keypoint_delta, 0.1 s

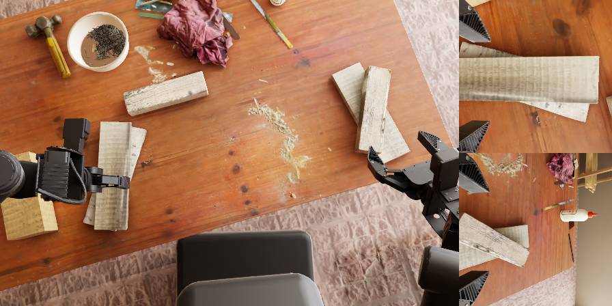R 336 784 173, -21 58 79, 96 -5 29, 108. L -351 867 71, 0 100 0, 100 0 1, 108. Camera 945, -4 98 17, 100 4 0

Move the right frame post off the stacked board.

R503507504496507489492506500 L500500500
